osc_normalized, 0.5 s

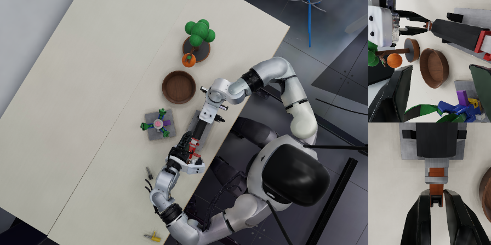R 267 -72 79, -5 19 -98, 99 14 -2, 14. L 267 76 148, 6 -81 -58, -24 55 -80, 56. Camera 293 65 1083, 2 -3 -100, -83 -56 0

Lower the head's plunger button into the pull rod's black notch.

[0.006, -0.015, 0.089, 0.004, 0.005, 0.011, 0.48, -0.170, 0.017, 0.117, -0.228, 0.252, 0.473, 0.27]
